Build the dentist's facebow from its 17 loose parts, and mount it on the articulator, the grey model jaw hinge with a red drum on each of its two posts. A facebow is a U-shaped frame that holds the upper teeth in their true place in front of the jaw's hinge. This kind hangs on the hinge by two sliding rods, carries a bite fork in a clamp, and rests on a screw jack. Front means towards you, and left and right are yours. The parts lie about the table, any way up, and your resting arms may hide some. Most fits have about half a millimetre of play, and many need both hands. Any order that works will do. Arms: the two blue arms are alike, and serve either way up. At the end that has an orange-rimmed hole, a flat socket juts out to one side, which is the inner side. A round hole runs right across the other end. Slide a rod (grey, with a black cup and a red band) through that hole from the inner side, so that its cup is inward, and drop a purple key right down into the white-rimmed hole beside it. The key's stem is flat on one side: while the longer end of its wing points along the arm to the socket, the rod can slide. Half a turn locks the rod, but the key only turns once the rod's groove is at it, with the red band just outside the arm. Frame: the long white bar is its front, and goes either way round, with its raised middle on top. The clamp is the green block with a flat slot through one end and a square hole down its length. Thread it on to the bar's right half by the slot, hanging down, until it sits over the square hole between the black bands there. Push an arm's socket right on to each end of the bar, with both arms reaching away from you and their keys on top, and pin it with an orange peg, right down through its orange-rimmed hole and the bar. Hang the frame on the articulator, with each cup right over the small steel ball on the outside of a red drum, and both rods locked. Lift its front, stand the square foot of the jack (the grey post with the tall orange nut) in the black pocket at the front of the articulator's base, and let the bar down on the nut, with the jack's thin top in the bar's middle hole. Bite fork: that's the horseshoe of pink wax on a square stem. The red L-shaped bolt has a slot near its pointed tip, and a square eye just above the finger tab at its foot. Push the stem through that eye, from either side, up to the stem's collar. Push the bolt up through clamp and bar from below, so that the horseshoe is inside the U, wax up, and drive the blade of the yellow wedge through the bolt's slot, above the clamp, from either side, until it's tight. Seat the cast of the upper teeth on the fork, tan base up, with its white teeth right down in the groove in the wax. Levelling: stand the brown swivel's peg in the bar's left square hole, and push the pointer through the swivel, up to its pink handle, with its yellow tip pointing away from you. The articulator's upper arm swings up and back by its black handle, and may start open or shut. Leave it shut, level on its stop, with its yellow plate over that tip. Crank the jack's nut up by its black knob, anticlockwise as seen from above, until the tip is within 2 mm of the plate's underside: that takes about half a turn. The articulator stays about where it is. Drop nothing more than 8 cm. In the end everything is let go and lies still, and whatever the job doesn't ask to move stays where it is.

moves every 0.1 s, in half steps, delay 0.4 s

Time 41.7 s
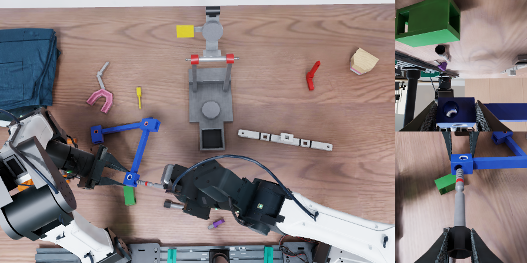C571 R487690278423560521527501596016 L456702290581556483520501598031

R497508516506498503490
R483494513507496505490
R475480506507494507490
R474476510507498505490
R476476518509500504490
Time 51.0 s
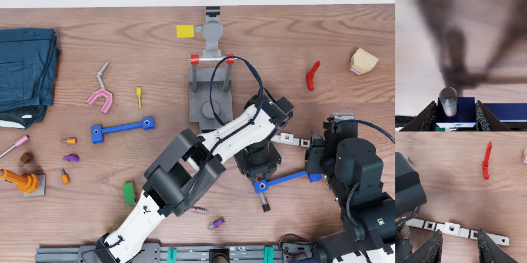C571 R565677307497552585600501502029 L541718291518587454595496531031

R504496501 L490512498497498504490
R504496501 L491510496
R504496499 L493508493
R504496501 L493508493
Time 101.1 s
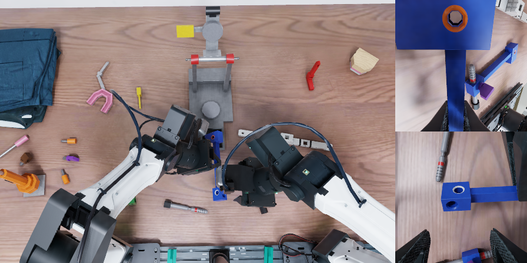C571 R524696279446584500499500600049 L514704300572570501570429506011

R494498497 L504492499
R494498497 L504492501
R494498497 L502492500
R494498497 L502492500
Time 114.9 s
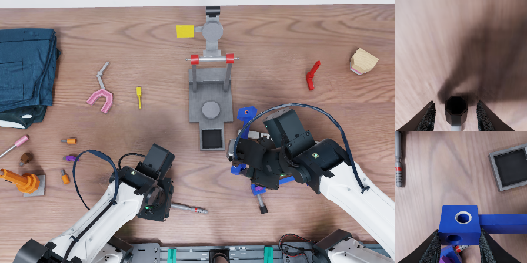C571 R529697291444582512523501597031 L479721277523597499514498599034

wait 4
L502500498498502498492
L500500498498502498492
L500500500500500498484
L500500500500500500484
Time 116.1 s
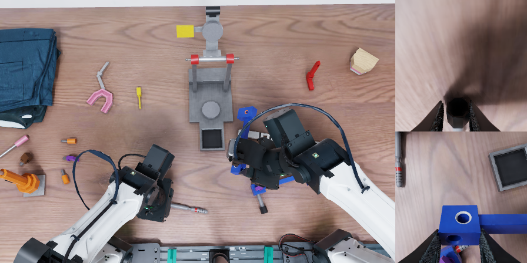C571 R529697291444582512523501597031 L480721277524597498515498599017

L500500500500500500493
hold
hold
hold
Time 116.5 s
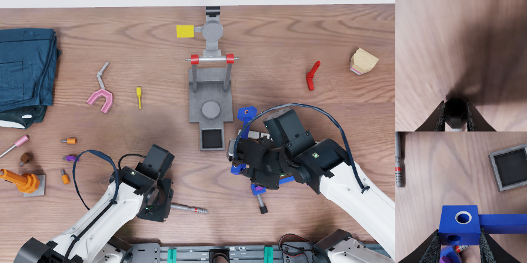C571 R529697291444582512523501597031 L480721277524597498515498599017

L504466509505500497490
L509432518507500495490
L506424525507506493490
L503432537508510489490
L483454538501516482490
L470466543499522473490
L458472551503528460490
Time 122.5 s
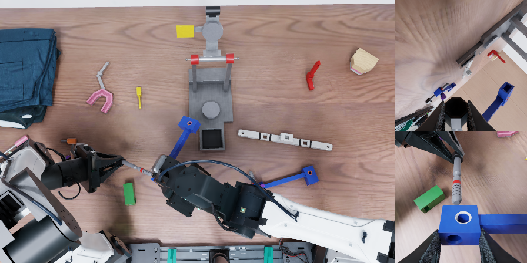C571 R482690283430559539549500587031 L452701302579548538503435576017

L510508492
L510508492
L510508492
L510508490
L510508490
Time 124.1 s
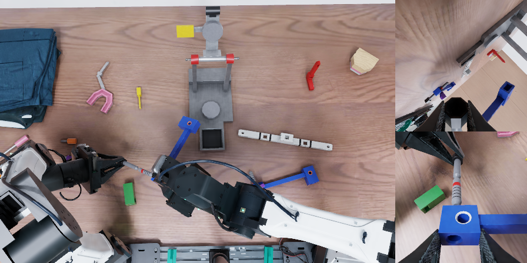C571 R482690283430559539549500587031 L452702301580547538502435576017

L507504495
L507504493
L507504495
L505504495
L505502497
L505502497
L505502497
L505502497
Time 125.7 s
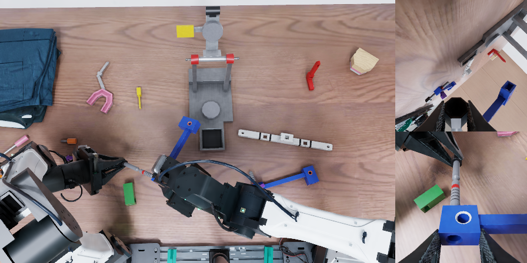C571 R482690283430560539549500587031 L453702301580547537502436576017

L519482495505504505490
L516488493
L516490493
L511492496
L509494496
L505498497494498499490
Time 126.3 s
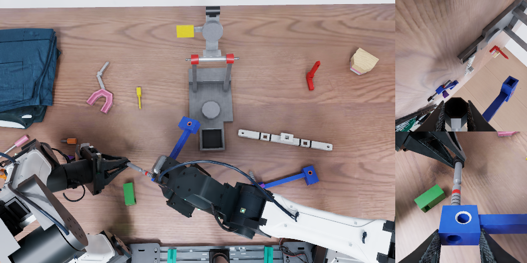C571 R482690283430560539548500587031 L456700300580548537506433574017

L501502496492496497490
L501502496492496497490
L501502496494496497490
L503502496494498497490
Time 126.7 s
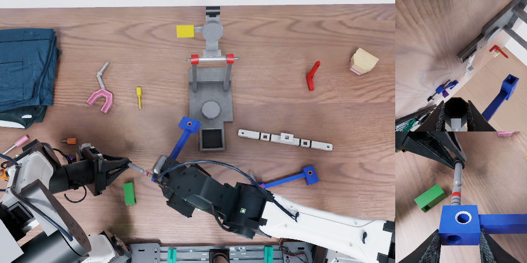C571 R482690283430560539549500587031 L456700300580548537506433574017

L503502496494498497490
hold
hold
hold
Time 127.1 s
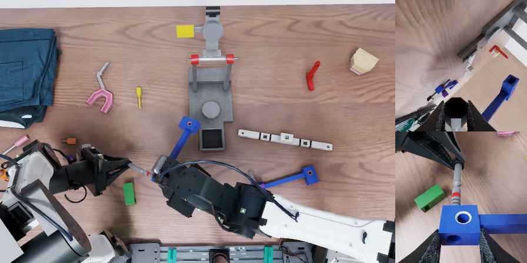C571 R482690283430560539549500587031 L456700300580548537505434575017

hold
R500500500500500500508 L511494494498500500508
L522488490500502500500
L527482487
L529480487
L527482487
L533482484
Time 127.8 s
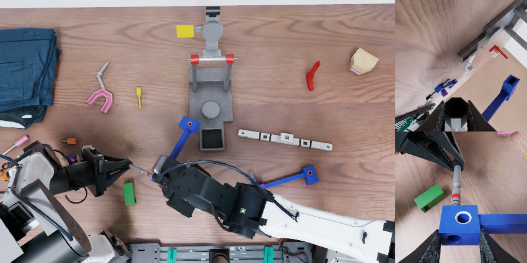C571 R482690283430560539549500587031 L457700299580547537503435576017

R498504500 L540482479
R498506500 L538482480
R498506500 L536482480
R498506500 L536480480
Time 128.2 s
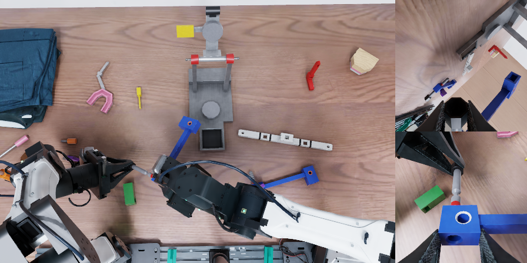C571 R482690283430559539549500587031 L460698297579548538504434575017

R498504500 L529484485501504496500
R498506500 L523488488501504496500
R498504502 L518492493501504496500
R498506500 L511492494
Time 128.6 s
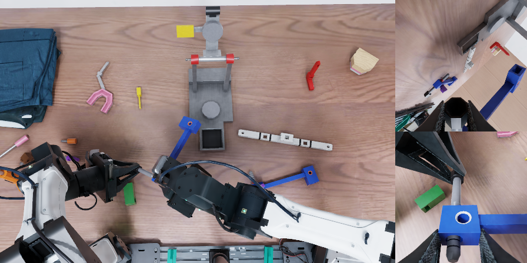C571 R482690283430559539549500587031 L464696295578549538504434575017

R498506500 L507496495501502496500
R498506500 L505498497499500496500
R498506500 L505498497
R498506500 L505498495
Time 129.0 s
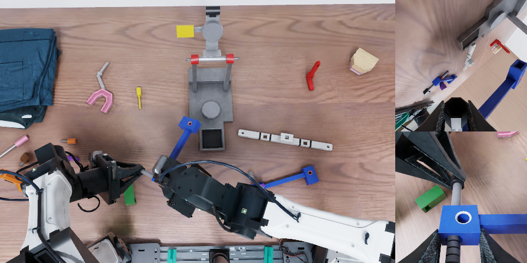C571 R482690283430559539549500587031 L465696295579548538503435576017

R498506500 L505498495
R498504500 L505498495
R498504500 L505498495
R500504500 L505498495
R500504500 L505496497
R500504500 L505496497
R500504500 L505496497
R500504500 L505496497
L505496497
L505496497
L505496497
R500516502499500496500 L513492494502502500500
R500528502497500493500 L522488492505504505500
R500526502497500493500 L528482489506504503500
R504518501499500494500 L528478491506502501500
R504512501 L530478491
R504510501 L530476491
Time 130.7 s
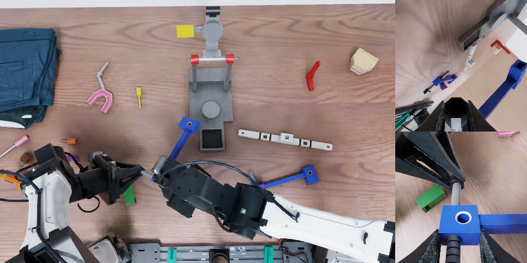C571 R481691283430560539548500588031 L466696293579549537504435576017

R504512501 L530478491503504492500
R504508503 L519482497503502494500
R506508503 L510484502
R506506503 L508484503505500497500
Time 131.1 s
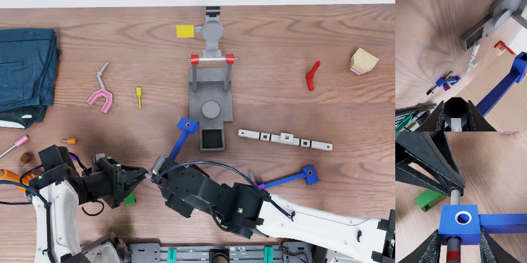C571 R481692283430560538548500588031 L469694291577551537507435575017

R506494503500502500500 L503488507503498494500
R506482503502502502500 L501488508503496494500
R506484501 L501488508503496494500
R506484503 L501488508503496494500
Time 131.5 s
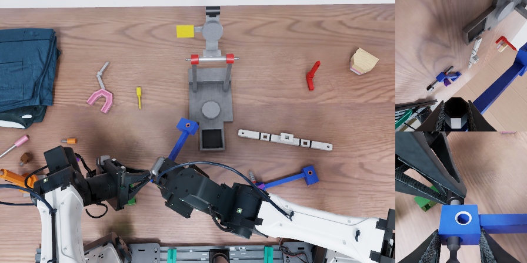C571 R481692283430560538548500588031 L471694291578551536506436576017

R506484503 L501488508503496494500
R506484503 L501488508503496494500
R506484503 L501488506503496496500
R506484503 L501490506
R506484501 L501490506
R504486501 L499490508
R502488502 L497492508
R502490502 L497494508
R502490502 L497496508
R500490502 L495496507
R500490502 L495496507
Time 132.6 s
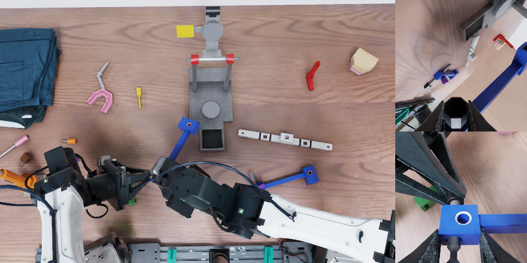C571 R481692283430560539549500587031 L471693291579549537505435576017

R502490502 L495496507
R502490502 L497496506
R502490502 L497496506
R500490502 L497496506
R500492502 L497496506
R500492500 L495498505
R500492500 L497498506
R500492500 L497498506
R500492502 L497498504
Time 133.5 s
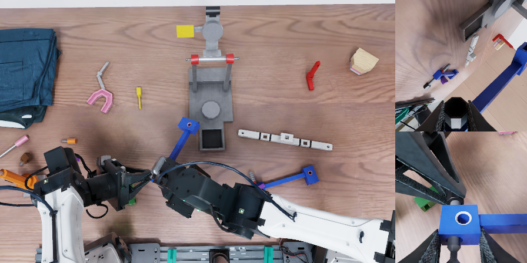C571 R482691283430560539549500587031 L471693291579549537505435576017

R500492502 L497498506
R500494500 L497498506
R500494500 L497498506
R500494500 L497498506
R500494500 L497498506
R500494500 L497498504
R500494500 L495500503
R500494500 L495500503
R500496500 L495500503
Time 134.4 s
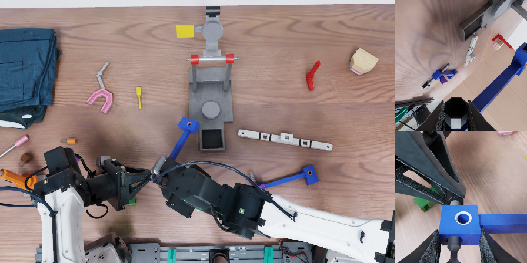C571 R482691283430560539549499587031 L471693291579549538504435576017

R500496500 L497500504
L497502504
L495502503
R499498504 L491494506505502507500
R501498506495498503500 L486488512510504514500
R501498504 L483490513510504514500
L481492515510504514500
L481494513510504514500
L483496513510504514500
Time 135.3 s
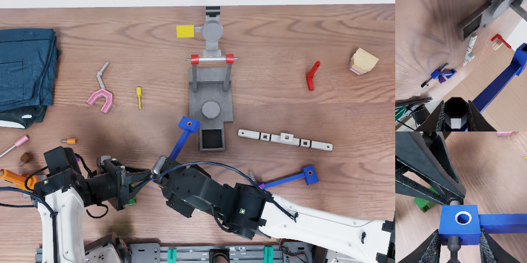C571 R482691283430560539549500587031 L471692291579548538503435576017

R500504502 L483498513510504514500
R500504502 L483498513508504512500
R498504498502500498500 L488502508505502507500
R497504493 L493506503503502505500
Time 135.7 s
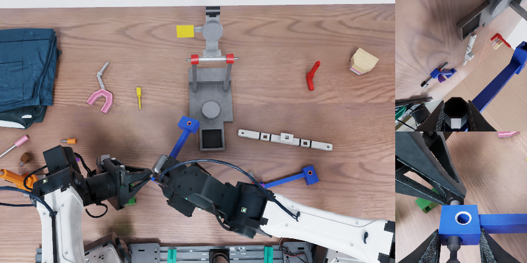C571 R482690283429559538548501588031 L471691291579548538504435576017

R497504493 L493506503
R498504498 L493506503
R498504498 L493506503
R498504498 L493506503
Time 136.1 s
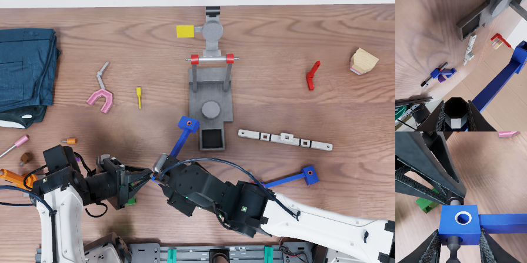C571 R482690283429559538548502588031 L471692291579548537504435576017

R498504498 L493506503
R498504498 L494506501
R498504498 L494506501
R498504498 L494506501
R498504498 L494506501
R498504498 L494506501
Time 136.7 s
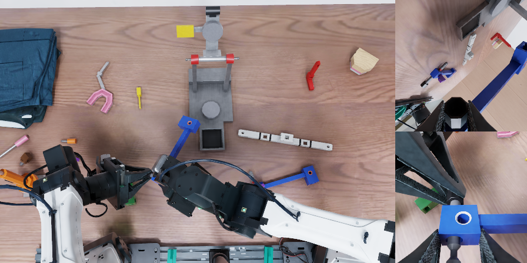C571 R482690283430559539549500587031 L471691291579548537504435576017

R498504498 L494506501
R498504498 L494506501
R498504498 L494506501
R498504498 L494504501
L496504499
R498514500499498496500 L501504496501502504500
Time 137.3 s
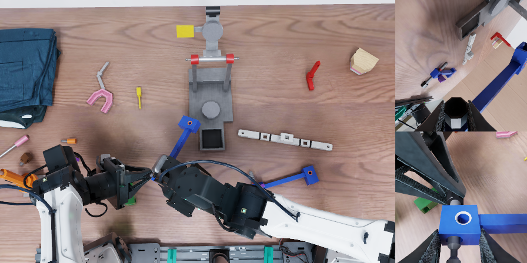C571 R482690283430559540549500587031 L471692291579548538504434575017

R500526500497498493500 L505504493501506506500
R500526498496502491500 L498498502503504507500
R504522499492506486500 L490490510507504505500
R508518503492502488500 L490486512508502503500
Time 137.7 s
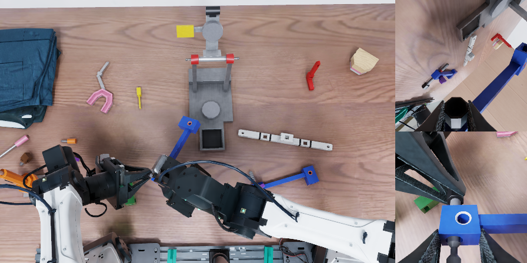C571 R482690283430559539549500587031 L471692291579549538505434575017

R508514510493496493500 L489486516508502501500
R510512510493492495500 L489484514508502501500
R511512506493490495500 L492484513508500501500
R510510502494494491500 L492482513509500504500
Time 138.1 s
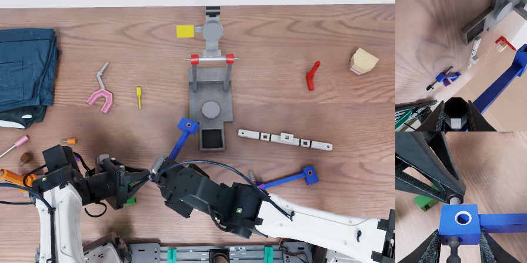C571 R481692283432562539550501587031 L470694291578551536508435576017

R507510497494498487500 L494482513509500504500
R513510496501502496500 L494482513509500504500
R521514496507506505500 L494482513509500504500
R523518494506504503500 L494482513509502504500
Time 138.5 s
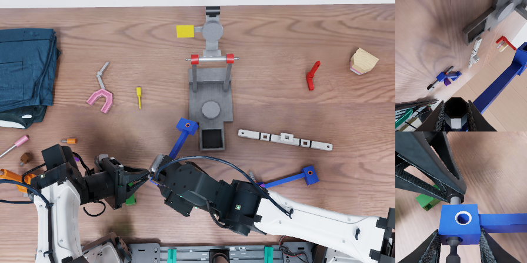C571 R481692283431563536548503588031 L469694291578551535507436576017

R525514494 L496482511510500502500
R516498499503502496500 L501486508505498497500
R504484501506500499500 L508492499500496490500
R504484503 L508492499500496490500
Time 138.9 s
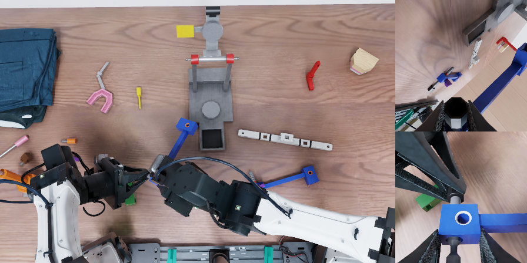C571 R481692283430560538549502587031 L469694291578552536509435576017

R504486503 L508492499500496490500
R504486501 L508492499500498490500
R504486501 L508492499500498490500
R504486501 L508492499500496490500
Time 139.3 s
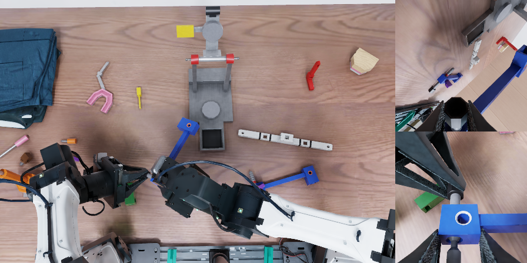C571 R481692283430560539549501587031 L469694292578552536509434575017

R504486501 L508492499500496490500
R504486501 L508492499500496490500
R504486501 L508492499499498492500
R504488501 L507494497499498492500
R504490501 L507494497497498491500
R502492498 L505496497497496493500
R502492498 L505498497497496493500
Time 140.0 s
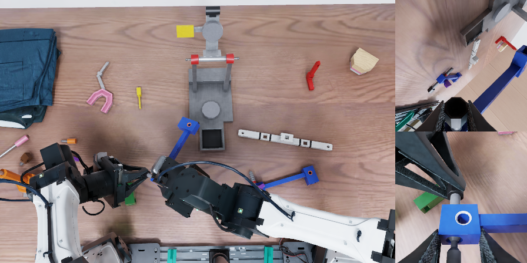C571 R481692283430560539549500587031 L469693292578551536509434574017

R502494500 L505498497497496493500
R502494500 L505498497497496495500
R502494498 L505498497497496495500
R500494498 L505498497497496495500
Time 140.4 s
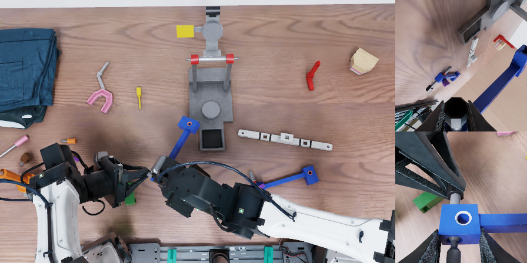C571 R481691283430560540549500587031 L469693292578550537508433574017

R500494498 L505500497495498495500
R500494500 L505500497495498495500
R500494500 L505500497497498495500
R500494498 L505500497497498495500
R500494500 L505500497495498495500
R504496503498498500500 L502490502503502505500
R507500505496498499500 L499478508510506514500
R505500505 L504486501506504511500
R505502505 L505496495503504509500
R504504503 L505502495
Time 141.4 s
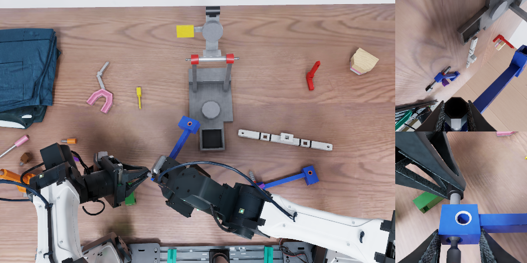C571 R481691283430560540549500587031 L469693292578550537508433574017

R504506503 L507502495
R504506503 L507502495
R504504503 L507500495
R500502500 L504500499500502498500
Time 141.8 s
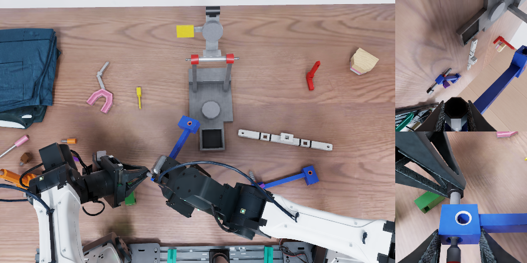C571 R482690283430559540549500587031 L469692292577552538510432573017

R498500498500498500500 L502498500499500496500
hold
L504498499
L504498499
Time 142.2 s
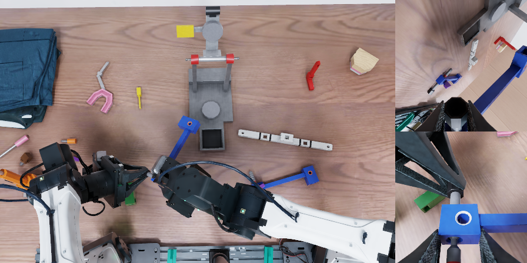C571 R482690283430560539549499587031 L469692292576552538510432573017

L504498499
L504498499
L504498499
L504498499
L504498499
L504496501
L504496499
L504498499
L504498501
L504498499
L507494497504502501500
L511492494506504503500
L512492492506504503500
L514492492
L514496492
L514496492
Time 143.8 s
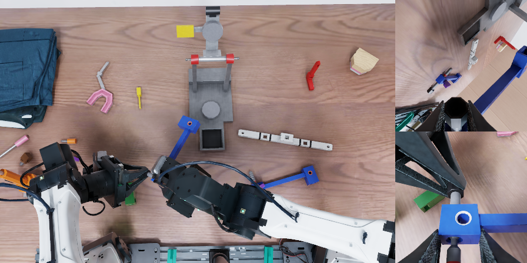C571 R482690283430560539549499587031 L469692292576552538511432573017

L514496492
L514498492
L511498494501502496500
L507500495499500496500
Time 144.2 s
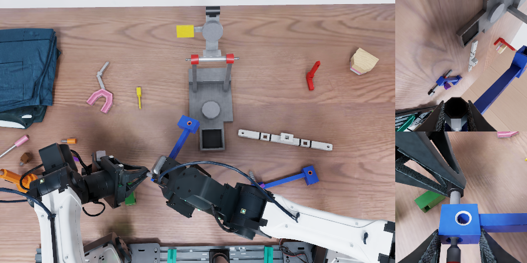C571 R482690283430559539548499588031 L469691292575553539511431572017

L507500495
L507500495
L507500495
L509500496
L509500496
L507500495
L507500495
L509500496
L509500496
L507500495
L507500495
L507500495
L509500496
L504502499503502496500
L500502502504504499500
R501516504495500493500 L509498497504506499500
R505528507490500488500 L518492493506506499500
R512526502492498490500 L520490491506506499500
R520522500495496495500 L522486492507504497500
R522520500496494497500 L526486490505506493500
R522522500498492498500 L526486490506506491500
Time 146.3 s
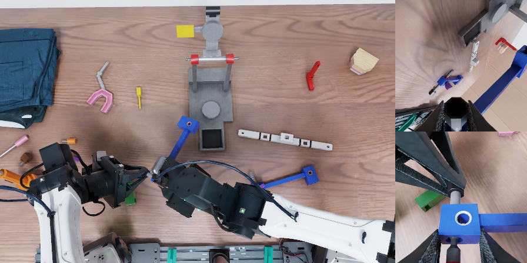C571 R481691283430561538548500588031 L469692292575555538512432573017

R512520502499494494500 L524486492506506491500
R505516505498496487500 L521486494508508491500
R509516497504504491500 L521486494508508491500
R514518490509512496500 L521484494508508491500
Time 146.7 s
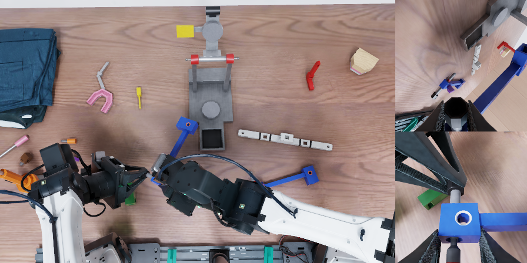C571 R482691283428561534546505589031 L469692292573557539513433573017

R517518495509514497500 L523484494508508491500
R517518495507512495500 L523484494508508489500
R510500502507508497500 L517486497506504489500
R499484504508504499500 L513488498504500489500
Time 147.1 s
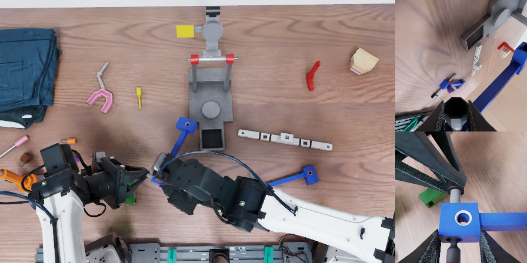C571 R482692283429562533545504589031 L469692292572557539514433573017

R499484504508502501500 L513488498502500488500
R499484504508502501500 L514488499502500486500
R499486504508504501500 L515488497502502486500
R499486504508504501500 L515488497502502488500
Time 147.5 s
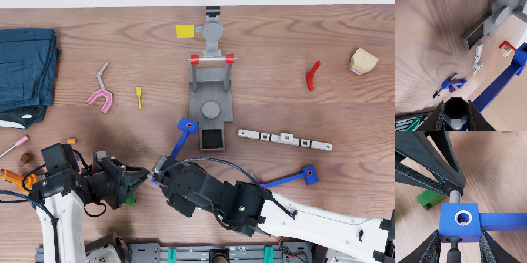C571 R482692282429561536548503588031 L469692291573557538515433572017

R501486504508504501500 L515488497504502489500
R502486502508504499500 L514488499504502489500
R502486502506504499500 L515488497502502488500
R499486504508504501500 L515488497502502488500
R499486504506502501500 L515488497502502488500
R502486502506502501500 L515488497502502488500
R500486502506502501500 L515488497502502488500
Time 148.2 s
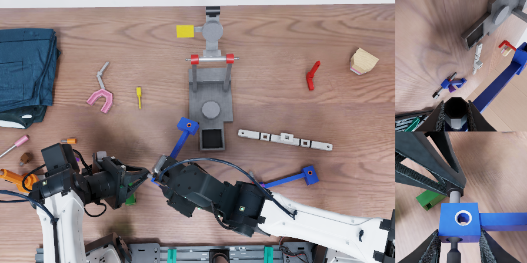C571 R482692282429561537548503588031 L469692292573557538515432572017

R501486504508504501500 L513488498504502489500
R501486504508504499500 L510490500504500491500
R502488502506504499500 L510490500501500492500
R500488502506502501500 L508492499501500492500
R500488502506502501500 L506492499501500494500
R502488502506502499500 L506492499501500494500
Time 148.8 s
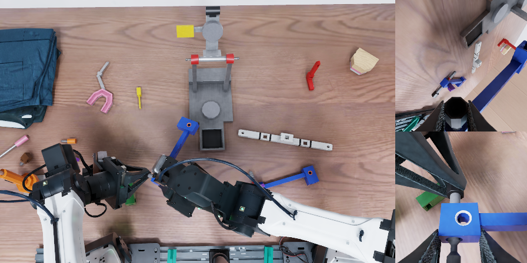C571 R482692283429560537548502588031 L470692291574555538514431571017

R502488502506502499500 L506492499501500494500
R502488502506502499500 L506492501501500494500
R502488502506502501500 L506492501501500494500
R502488502506502501500 L506492501
R502488502506502499500 L506492501
R502488502506504499500 L506492501501498494500
R502488502506504499500 L506492501501498494500
R502488502506502499500 L506492499501498494500
R502490500506502499500 L501482504508504503500
R504492501505502497500 L498472510516510515500
R504492501505502497500 L491474515514508513500
R504492501504502499500 L487478516510504510500
R506498499505502497500 L489484514509502508500
R508500499505502497500 L490486512509502508500
